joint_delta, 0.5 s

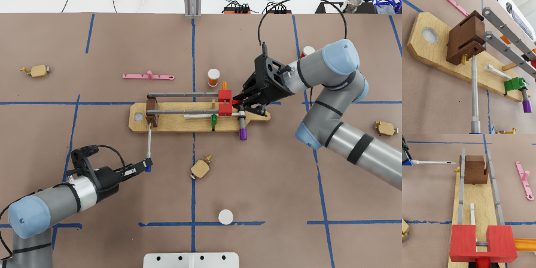R joints 45 -57 71 -21 131 -6, 537 -139 114, 4 65 -76, 100 -3 3, 18. L joints -14 -102 -96 -163 -72 -90, 359 133 85, 50 -62 -61, 0 -70 71, 16. Camera 173 -11 813, 35 -2 -94, -2 -100 2

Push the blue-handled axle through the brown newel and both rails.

R494502485519492502482 L501500500501500500484
